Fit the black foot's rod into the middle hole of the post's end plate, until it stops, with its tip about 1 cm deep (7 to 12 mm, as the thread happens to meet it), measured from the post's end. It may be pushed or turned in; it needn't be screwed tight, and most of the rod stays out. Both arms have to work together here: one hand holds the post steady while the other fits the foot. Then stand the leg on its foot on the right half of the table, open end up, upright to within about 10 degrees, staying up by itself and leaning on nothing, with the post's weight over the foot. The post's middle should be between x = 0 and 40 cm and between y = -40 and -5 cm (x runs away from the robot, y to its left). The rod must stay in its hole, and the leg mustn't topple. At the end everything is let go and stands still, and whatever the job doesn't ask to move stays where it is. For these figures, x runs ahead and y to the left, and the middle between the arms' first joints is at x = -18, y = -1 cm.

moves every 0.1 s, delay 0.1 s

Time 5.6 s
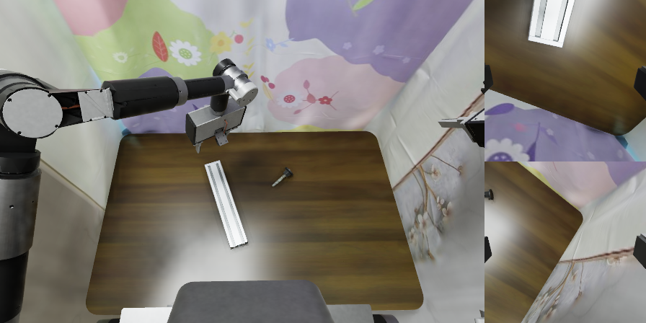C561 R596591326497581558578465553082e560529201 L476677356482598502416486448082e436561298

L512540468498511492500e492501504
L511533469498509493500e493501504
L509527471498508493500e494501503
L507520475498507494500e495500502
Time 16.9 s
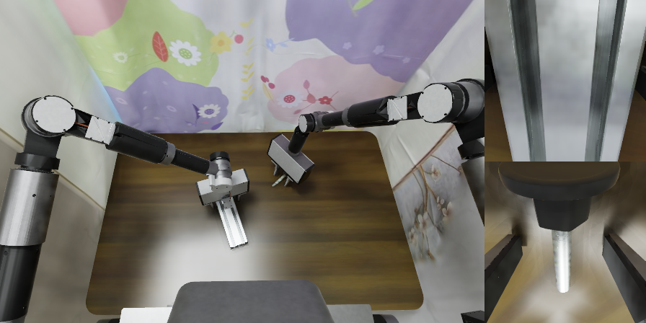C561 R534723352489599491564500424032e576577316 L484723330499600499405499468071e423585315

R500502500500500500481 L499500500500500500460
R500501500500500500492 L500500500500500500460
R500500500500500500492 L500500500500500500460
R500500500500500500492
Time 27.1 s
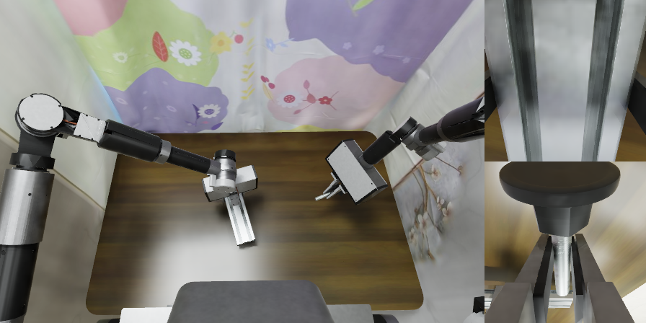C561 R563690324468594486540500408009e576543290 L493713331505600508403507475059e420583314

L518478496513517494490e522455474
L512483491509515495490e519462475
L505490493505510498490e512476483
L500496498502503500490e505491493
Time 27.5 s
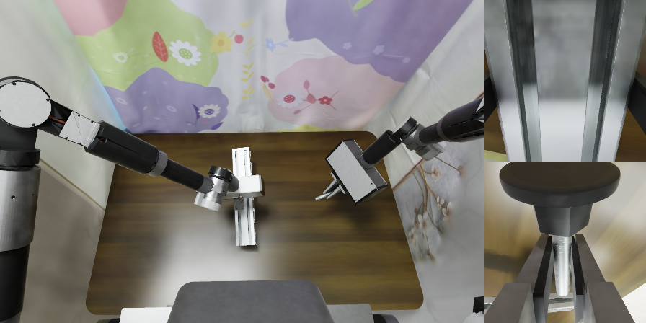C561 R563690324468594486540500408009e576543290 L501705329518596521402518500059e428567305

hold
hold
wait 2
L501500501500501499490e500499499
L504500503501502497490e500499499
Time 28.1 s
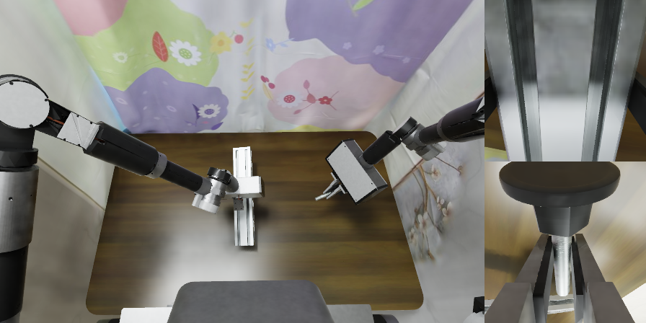C561 R563690324468594486540500408009e576543290 L501704329519596522402519501059e429565304

L508500506501504496490e501499499
L511501507500506494490e501499499
L513500508501507492490e501498499
L513499507500509491490e500498499
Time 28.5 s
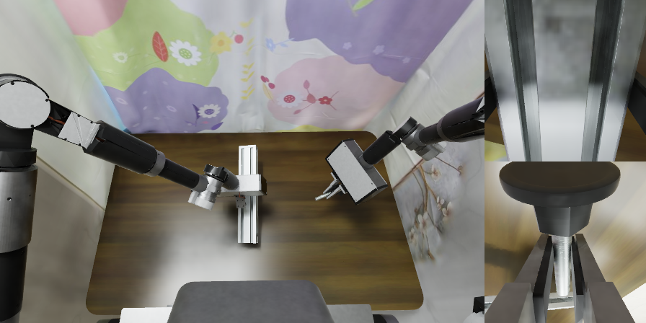C561 R563690324468594486540500408009e576543290 L505704331528594521404527508060e429564303

L512498504499511490490e500497498
L510497501499512490490e501497498
L505497497498512491490e501497498
L501497492496513491490e500497499
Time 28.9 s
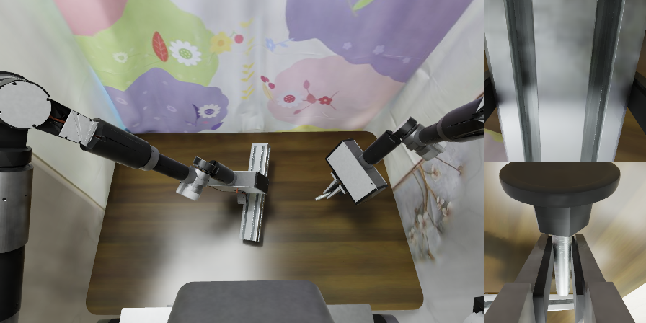C561 R563690324468594486540500408009e576543290 L511703332546588514412542524060e430563303

L498495487495514492490e498498500
L492495485494513493490e499497499
L489494482493512494490e500498499
L486494480493512495490e500497499
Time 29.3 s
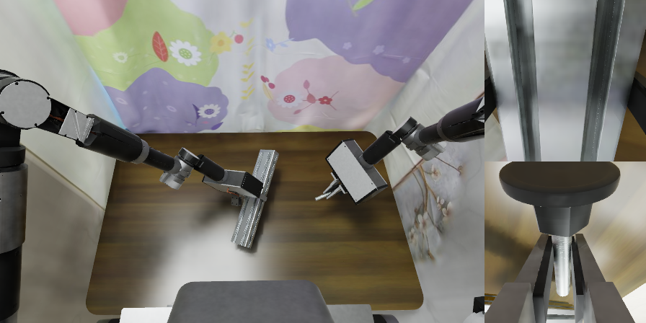C561 R563690324468594486540500408009e576543290 L510701325558582495425555537060e430562302

L484493480493511496490e500498499
L484493482493509497490e500498499
L485494485494507498490e500498499
L488496489496505499490e500498499
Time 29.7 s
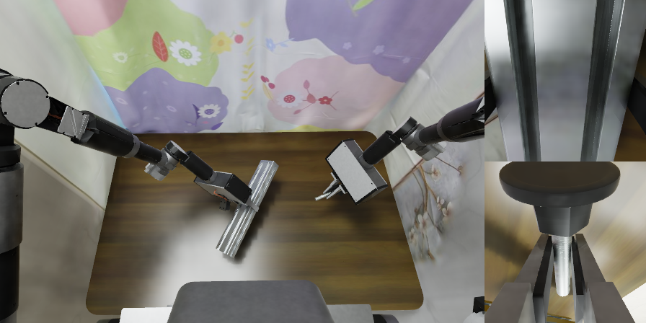C561 R563690324468594486540500408009e576543290 L504698316560577478435564542060e430562302

L493497494498503499490e500499500
L497498498e500500500
hold
hold
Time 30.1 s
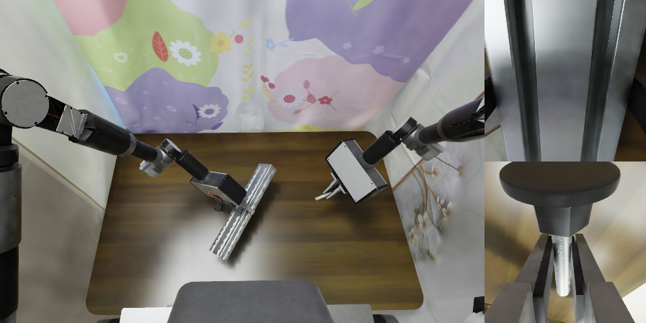C561 R563690324468594486540500408009e576543290 L502697314560575473437565542060e430561302

hold
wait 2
L503499497499502499490e501503501
L510497490497508496490e503510506
L515495483494515493490e503520511
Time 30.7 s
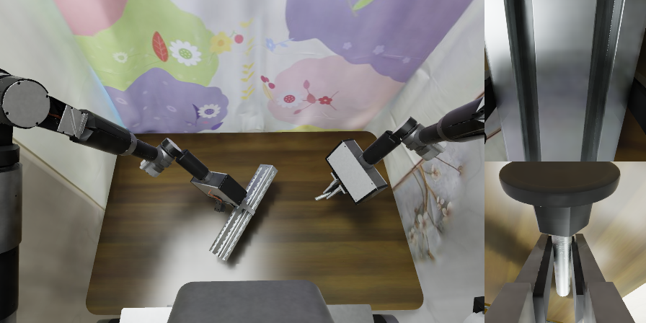C561 R563690324468594486540500408009e576543290 L503696313561574470440567543060e430563303

L514494477491521492490e504528516
L507495473490524493490e505533517
L496497473489525495490e505535516
L488499477489524497490e505536514
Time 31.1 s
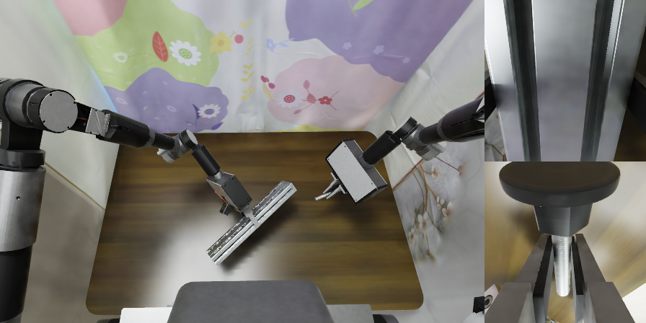C561 R563690324468594486540500408009e576543290 L507693302553561441465579550060e432574308

L483501482491520499490e504532511
L483501489493515500490e503524508
L489501495496509501490e502516505
L497501498498503501490e500506502
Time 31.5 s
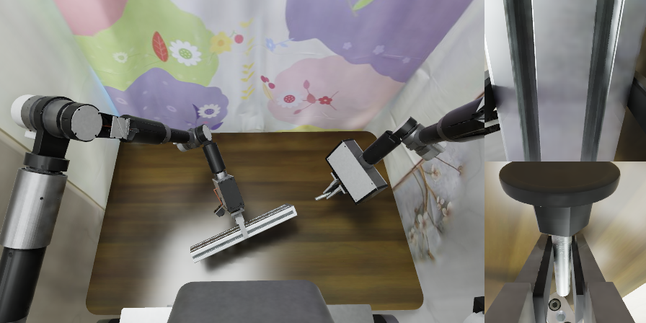C561 R563690324468594486540500408009e576543290 L500693295535551421480586547060e433586313

hold
hold
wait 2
R484505493e499498498
R453510479500500499492e499496496
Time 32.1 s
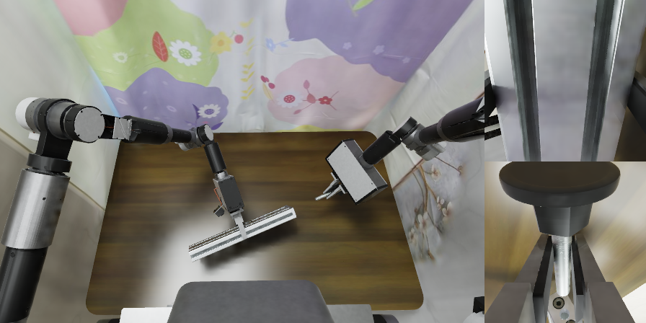C561 R562691323468594486540500408009e576543290 L500693294533550420480586546060e433587313

R446508475e499495495
R472502487e500498498
R495501497
hold
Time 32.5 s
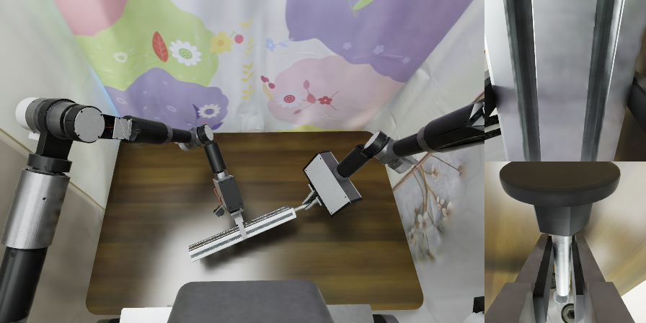C561 R547693316468594486540500408009e576541289 L500693294533550420480586546060e433587313

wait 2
R499500500
hold
R499500500
Re509499502
R498500500e511499502
R497500501
hold
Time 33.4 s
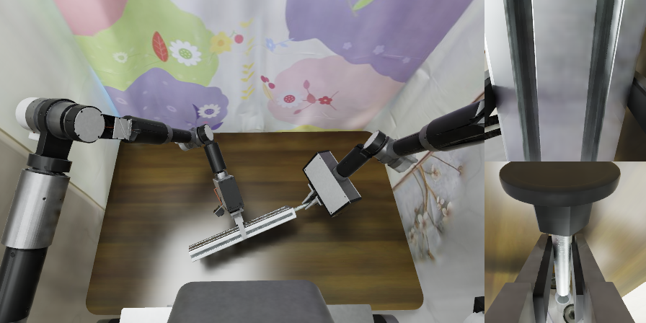C561 R546693316469594486540500408009e578541290 L500693294533550420480586546060e433587313

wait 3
R499499499
R499499498
R497500498
R495500498
R495500498e506499501
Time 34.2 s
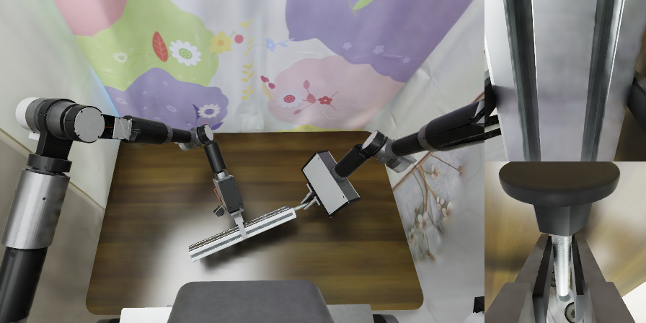C561 R545693316468594486540500408009e578541290 L500693294533550420480586546060e433587313

R495500498e508499501
R495499498
R495499497
R495500498
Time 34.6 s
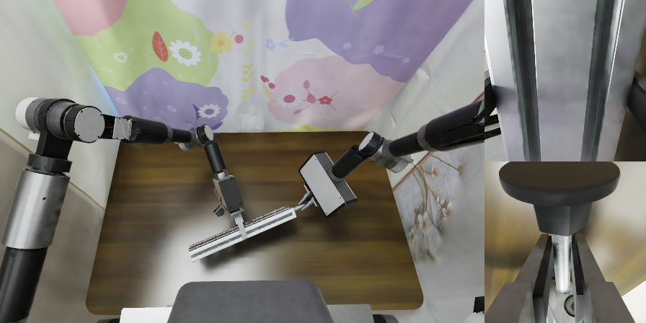C561 R543693315469594486540500408009e579541290 L500693294533550420480586546060e433587313

R495500498
R497500498
R498500498e506499501
R496500498e507499501
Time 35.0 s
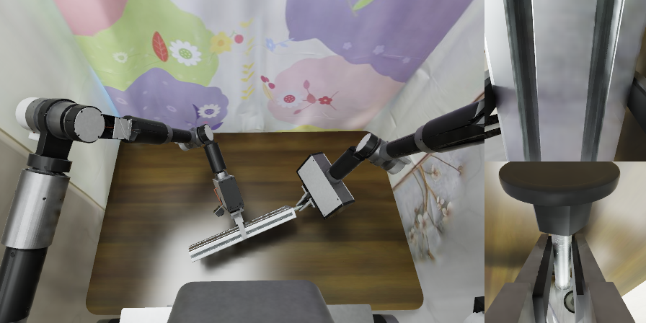C561 R542693315469594487540500408009e578541290 L500693294533550420479586546060e433587313

R496499499
R498499499493501497492
R499500498486501495492
R500501502486499494492
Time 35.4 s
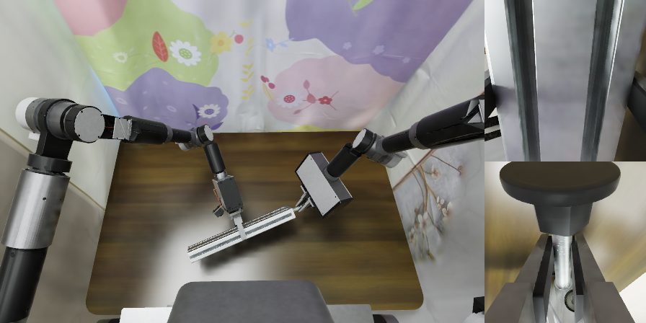C561 R541692314471594480539492408009e575543290 L499693294533550420480587546060e433587313

R500501502486499493492
R500501500485499493492e494522519
R500501500485500494493e503524524
R498501501485500495493
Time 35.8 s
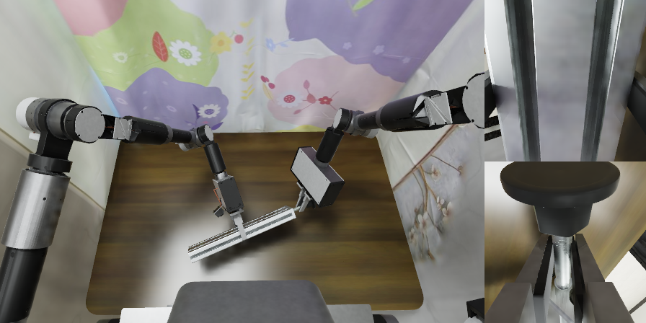C561 R542692314482589458537466413008e566552296 L499693294533550420480587546060e433587313

R499502501485500494493
R499502501485500494493e503532524
R499501499485499494493e508534525
R498501500485500494493
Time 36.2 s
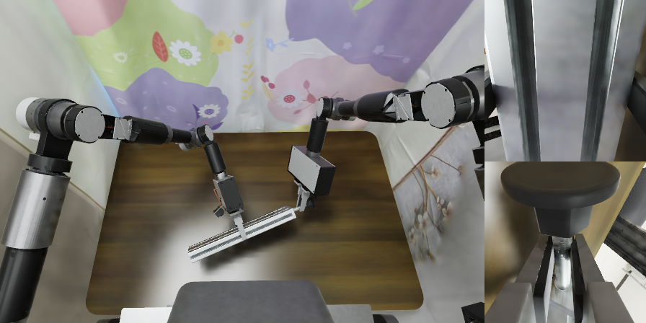C561 R542692313490578438532443424008e565565305 L499693294533550420480587546060e433587313

R499502500484500494493
R500502500491500497493
R501503500e513505507
R501500500e516499506
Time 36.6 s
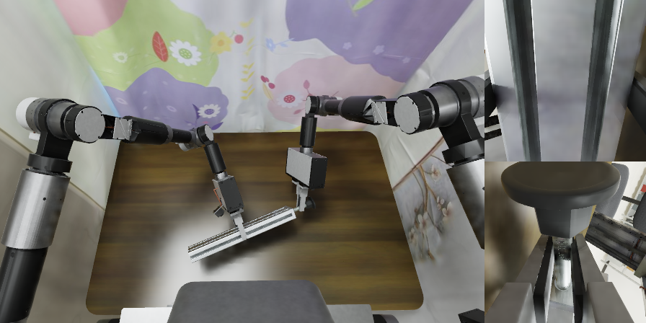C561 R542692313496567426528429435008e566578312 L500693294533550420480587546060e433587313

R500498501
R501499501
R501500500
R502500500e510500503
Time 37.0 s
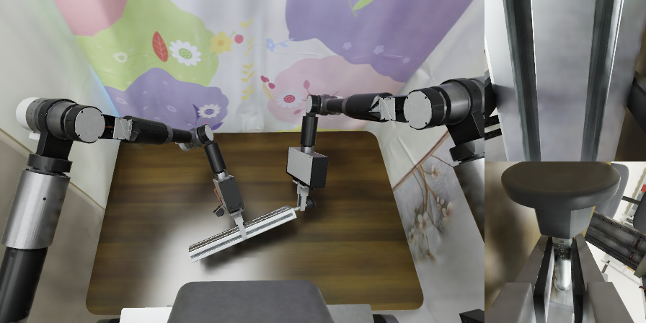C561 R543692314495567426528429435008e570577314 L500693294533550420480586546059e433587313

R502500501e513500504
R501499501
R502499501
R502500501
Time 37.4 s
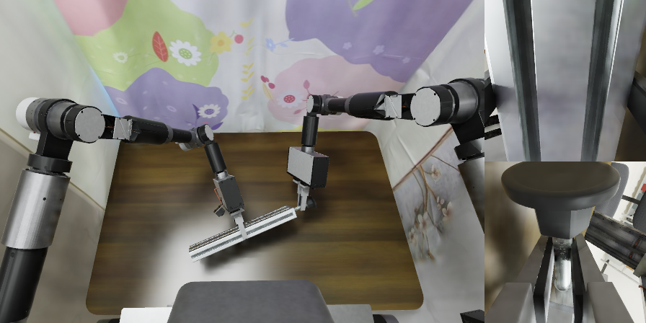C561 R543692314494566425528429435008e573578315 L500693294533550420480586546059e433587313

R502500501
Re509500503
Re508500502
hold
hold
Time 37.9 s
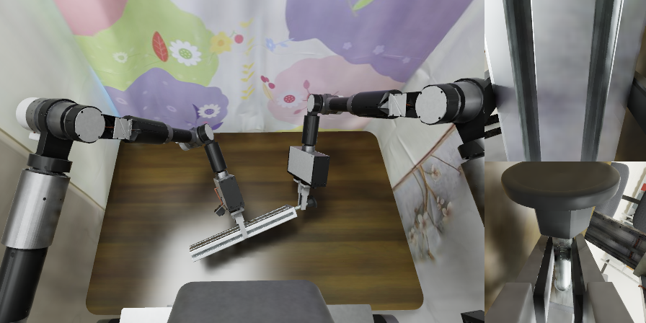C561 R543692314494566425528429435008e575578316 L500693295534550420480586546059e433587313

hold
hold
hold
R500500499500500500540
R500500500500500500540
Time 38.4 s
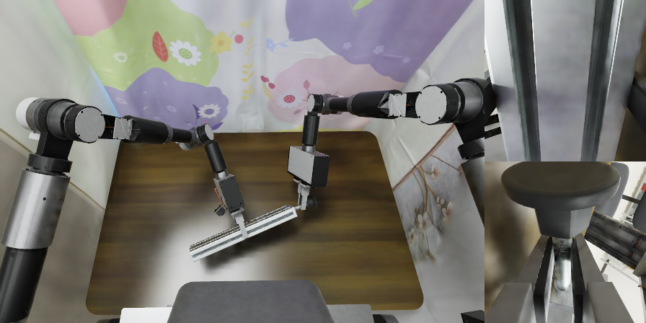C561 R543692314494566425528429435019e575578316 L500693295534550420480586546059e433587313

R500500501500500500540
R500500500500500500525
R500500500500500500507
hold
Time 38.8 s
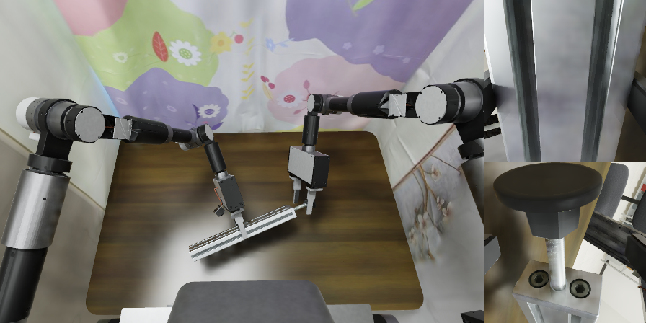C561 R543692314494566425528429435072e575578316 L500693295533551420479586546059e433587313

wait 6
R500499501501500501500e500497499
R502498504504499503500e500491496
R505496508507498506500e500484493
R507493514510497508500e500477489
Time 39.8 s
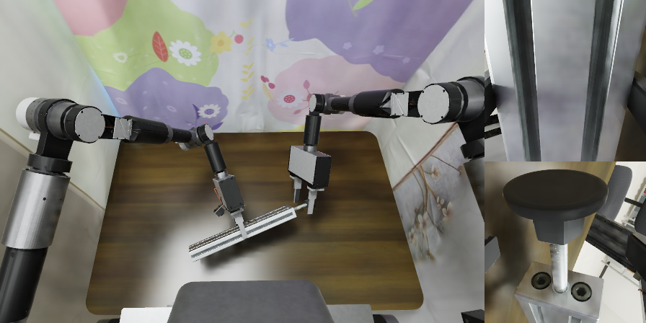C561 R544692315493569428532433433072e575575314 L500693295533551420480586546059e433587313

R511491518512496509500e500473486
R514489521515496510500e500469482
R518486525518496510500e500465478
R521483527519495508500e500465476
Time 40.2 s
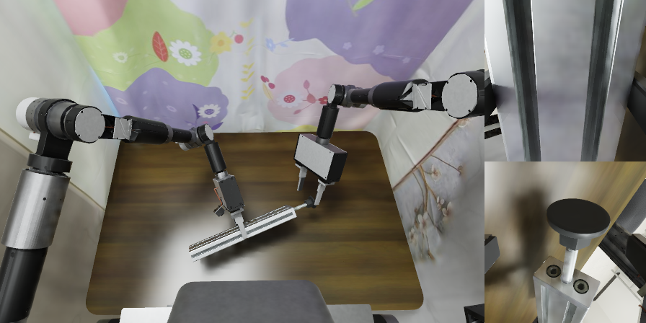C561 R549688323486580442546453424072e575564308 L500693295533551420480586546059e433587313

R524481529520495507500e500467475
R525479528520495506500e500469474
R527478526518496503500e500472474
R526479523517496502500e501476477
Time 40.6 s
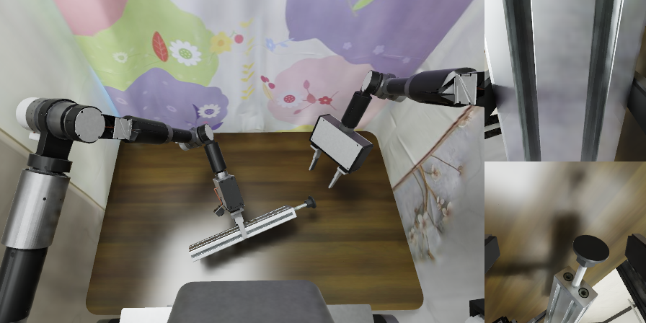C561 R559681336480592466556482419072e576550298 L500693295533551420480586546059e433587313

R523481520515497502500e501480479
R518484515511498501500e500486484
R512490509506499500500e500492491
R504496503e500497496
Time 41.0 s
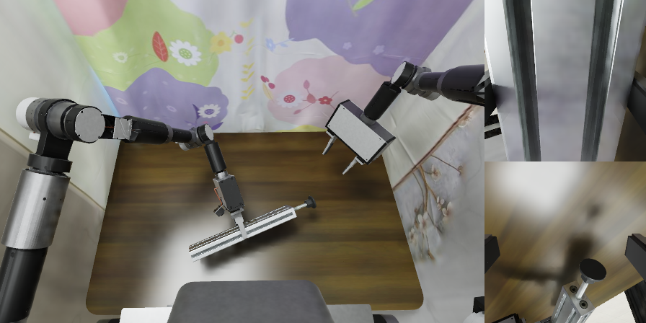C561 R567674343479596483560499420072e576543290 L500693295533551420480586546059e433587313

hold
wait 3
L501499500500499500490e500499500
L505496499497496502490e500498500
L510492498494492505490e501499499
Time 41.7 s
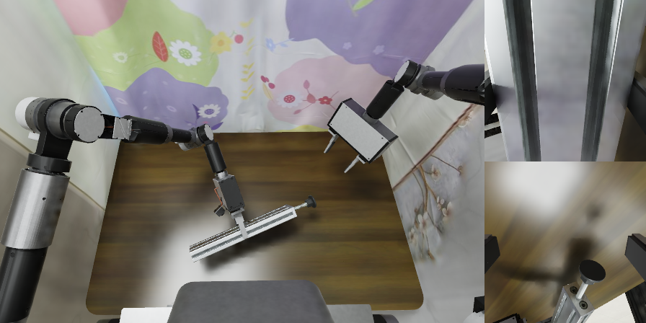C561 R568674344478596484560500420072e576542289 L501692295534550420479587545059e433587313

L515490497492488507490e501497499
L519486497489485508490e501497499
L521483499486483509490e502497498
L523481501483481511490e503497498
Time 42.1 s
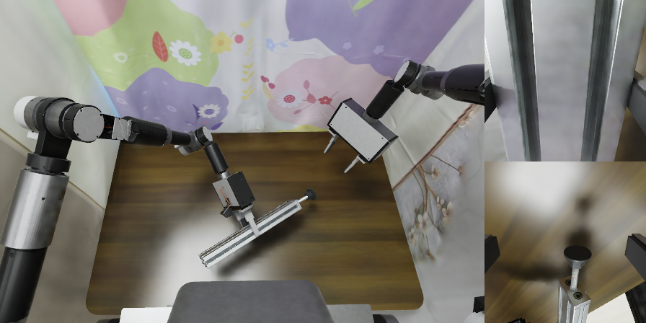C561 R568674344478596484560500420072e576542289 L508687294545542422463589526059e434586313

L525479503481480512490e503497498
L526478506479480512490e503497498
L525478509477479512490e503497498
L524478513475479513490e503496498
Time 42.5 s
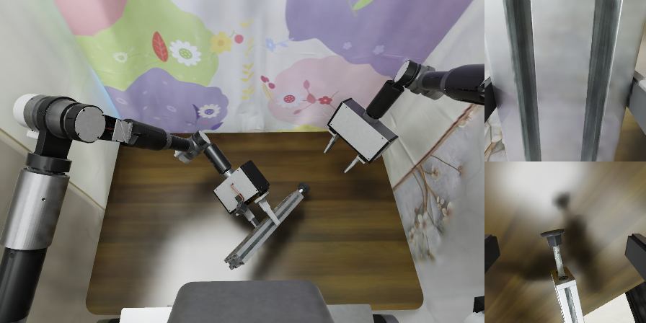C561 R568674344478596484560500420072e576542289 L519677296563528428445582484059e435585312

L522478516474480512490e503496497
L520480518473480511490e503496497
L518482521473481510490e503496497
L515483522474483509490e503496497
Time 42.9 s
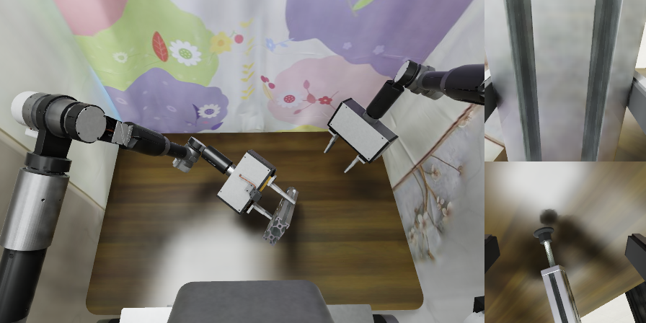C561 R568674344478596484560500420072e576542289 L529668304581513443446555437059e436583311

L511485523475485508490e502496498
L508488522476486507490e502497498
L506491521479488505490e502497498
L504492518482490504490e502498498
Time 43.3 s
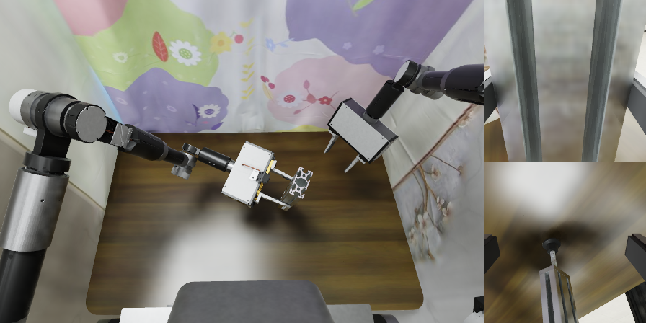C561 R568674344478596484560500420072e576542289 L533662314591503460460520411060e437582310

L503494515485491503490e502497498
L502496511489494502490e501499499
L500499506493497501490e500500500
L500500503497499501490e500500500
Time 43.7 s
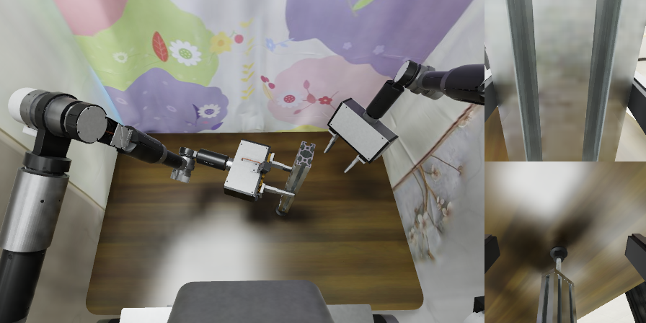C561 R568674344478596484560500420072e576542289 L534660320595499470470501405060e438581309

hold
hold
hold
hold
L500502500
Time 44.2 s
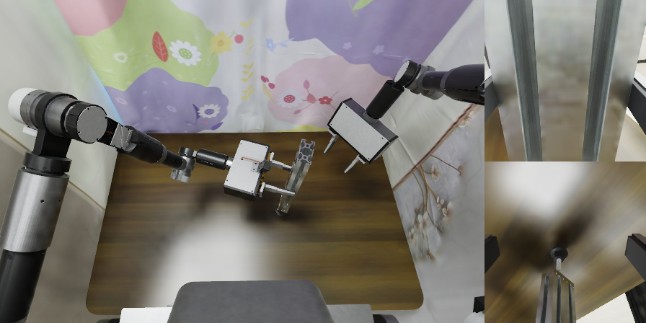C561 R568674344478596484560500420072e576542289 L534660320595500470470500405060e438581310

L500505500
L500505500500500499490e479510511
L500505500e473511514
L499502502
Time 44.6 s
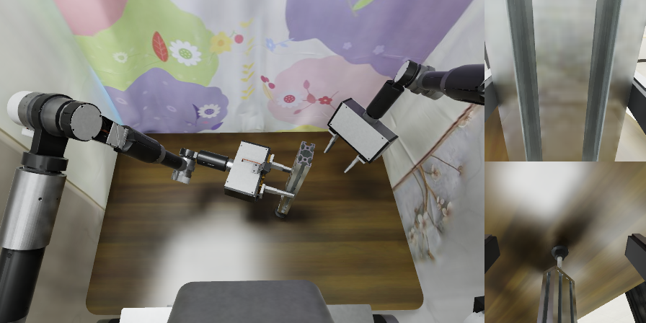C561 R568674344478596484560500420072e576542289 L535662320595500470470499405060e434583312

L500503500
L500503500e486508507
L500503500e482509508
L499502501
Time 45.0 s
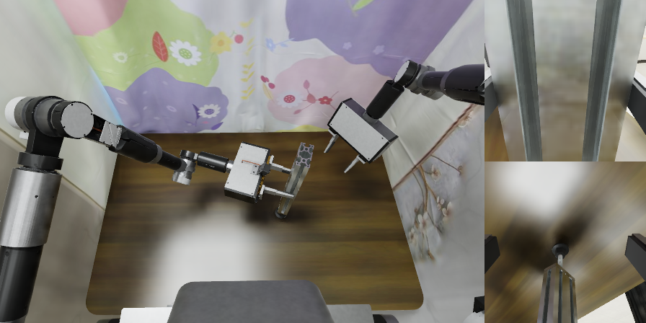C561 R568674344478596484560500420072e576542289 L534663320595499470470499405060e429586314

L500502500
L500502500
L500503500e488509505
L500503500500500499490e485510506
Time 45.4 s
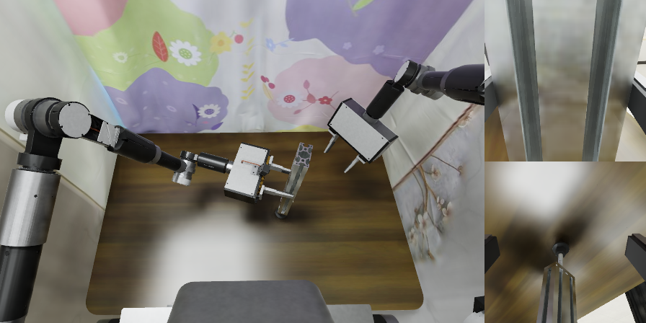C561 R568674344478596484560500420072e576542289 L534664320595499470470499405060e426588315

hold
L500501500
L500502500
L500502500e492506503
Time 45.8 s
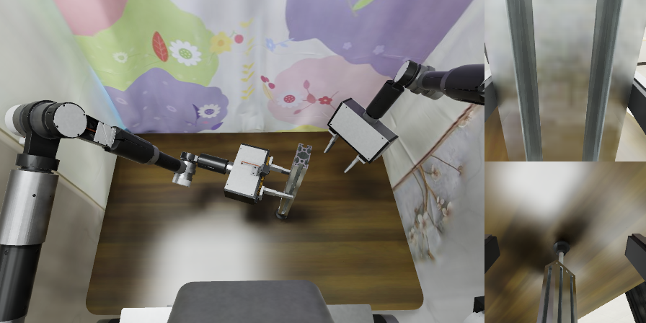C561 R568674344478596484560500420072e576542289 L534665320595498470470499405060e423591317

L500502500e490507504
L500502501
L500502500
L500502500
